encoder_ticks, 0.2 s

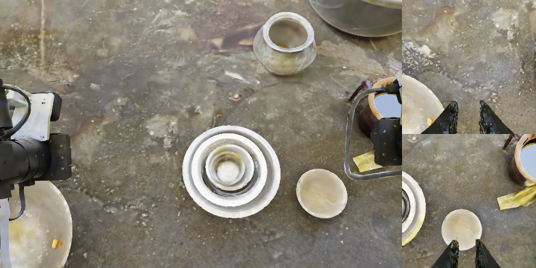R joints -14 77 100 -84 -7 -12, 274 -274 307, 49 0 -87, -1 -100 -1, 16. L joints 11 78 97 -84 10 10, 278 258 289, 44 -7 -90, -4 -100 6, 20. Camera 57 34 825, 42 -2 -91, -5 -100 0
1887,2921,3180,1088,1971,1910,16,2176,2936,3152,1092,2156,2166,20

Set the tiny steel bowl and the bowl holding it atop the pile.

1887,2921,3180,1088,1971,1910,16,2176,2914,3155,1088,2128,2162,20
